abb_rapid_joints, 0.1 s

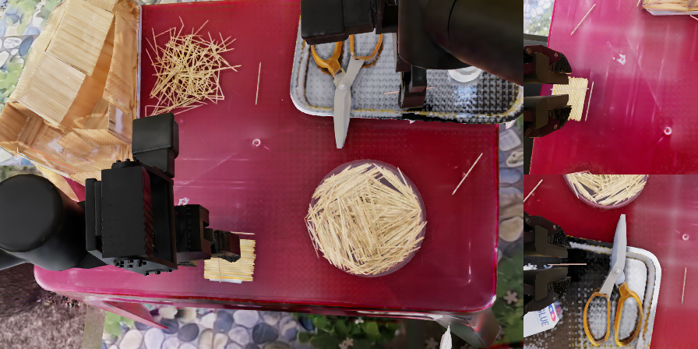R joints -84 -24 116 -70 -35 28 45, 512 -133 37, -1 16 -99, 100 10 0, 15. L joints -48 47 -86 -115 134 8 76, 281 112 30, 1 0 -100, 16 -99 0, 15. Camera 151 -197 875, 26 27 -93, 8 -96 -26
T_ROB_R: MoveAbsJ [-84.2,-24.4,116.5,-69.5,-34.9,27.7,45.0], vmax, fine, tool0;
T_ROB_R: g_MoveTo 15.2;
T_ROB_L: MoveAbsJ [-48.4,47.0,-86.2,-114.9,134.4,8.2,76.1], vmax, fine, tool0;
T_ROB_L: g_MoveTo 14.6;

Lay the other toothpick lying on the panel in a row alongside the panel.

T_ROB_R: g_MoveTo 14.3;
T_ROB_L: MoveAbsJ [-47.7,47.4,-85.9,-115.5,134.3,7.0,76.4], vmax, fine, tool0;
T_ROB_L: g_MoveTo 14.7;
